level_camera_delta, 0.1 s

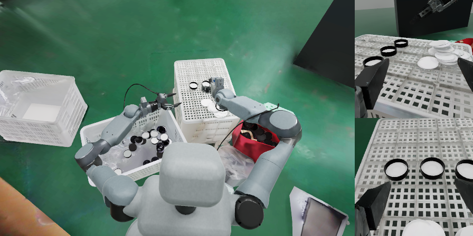R 224 1005 906, -14 58 80, 98 0 17, 75. L 29 1015 805, 90 7 44, 44 0 -90, 78. Camera 1496, 2 84 54, 100 -2 0

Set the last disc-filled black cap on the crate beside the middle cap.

done
